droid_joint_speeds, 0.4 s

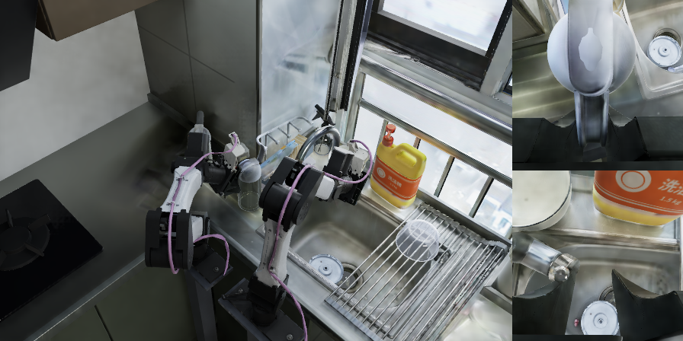R joints 13 102 53 13 9 0, 450 -60 64, 82 2 -58, 9 -99 9, 47. L joints 41 37 25 -38 42 39, 197 176 101, 79 -20 -58, -24 -97 1, 18. Camera -422 -530 1126, 49 50 -71, 71 -70 0

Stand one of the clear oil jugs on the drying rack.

[-0.01, -0.02, -0.02, 0.00, -0.01, 0.00, 0.42, 0.11, -0.04, 0.10, -0.20, 0.07, 0.13, 1.00]
